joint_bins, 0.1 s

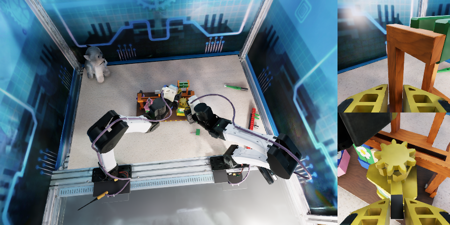R joints 42 60 27 -1 14 10, 266 -115 139, 76 38 -53, 44 -90 -1, 11. L joints -51 105 49 55 -15 -1, 354 -69 204, 80 -60 -2, -60 -80 1, 12. Camera -185 9 982, 46 -2 -89, -9 -100 -2

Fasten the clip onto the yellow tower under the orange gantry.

125 127 128 128 124 125 0 128 128 128 128 128 128 0
